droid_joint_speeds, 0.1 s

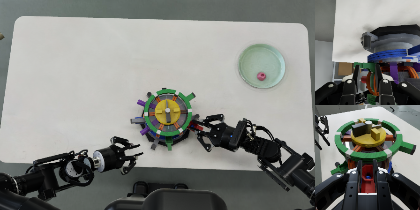R joints 35 -49 21 97 -126 -6 22, 330 -87 176, 34 84 -41, 92 -38 -1, 22. L joints -32 53 -3 -112 -49 -3 2, 240 105 109, 31 -74 -59, 92 39 0, 27. Camera 140 29 1358, 21 1 -98, 5 -100 0

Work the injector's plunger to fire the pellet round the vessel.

[0.00, -0.02, 0.01, 0.00, 0.03, 0.01, 0.00, 0.75, 0.00, 0.00, 0.00, 0.00, 0.00, 0.00, 0.00, 0.69]
